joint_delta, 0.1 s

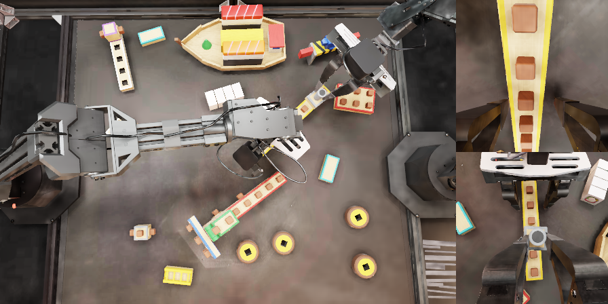R joints -54 -5 33 43 68 -116, 165 -184 139, -39 52 -76, 75 65 7, 16. L joints 7 49 -35 10 68 143, 116 -116 20, 15 -16 -98, 73 68 1, 51. Camera -29 15 697, 13 0 -99, -1 -100 0

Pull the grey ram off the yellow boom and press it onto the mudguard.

R456443554504488527484 L491440514478561519501
